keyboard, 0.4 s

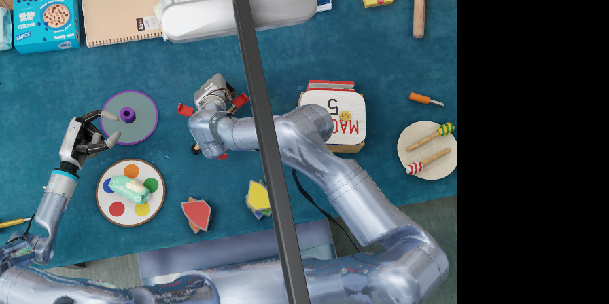R -9 1153 429, 28 90 -33, -36 42 83, 14, tips -8 104 112, -23 115 143, -30 85 92, -45 83 82, -60 78 70. L -246 1051 371, 91 -29 29, -24 18 95, 30, tips -2 93 116, 16 118 144, 19 66 66, 34 65 59, 50 71 53. Camera 1221, 0 96 29, 100 0 0

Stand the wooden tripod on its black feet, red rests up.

R> z23 thumb -1 -3 6 index 0 8 3 L> z7
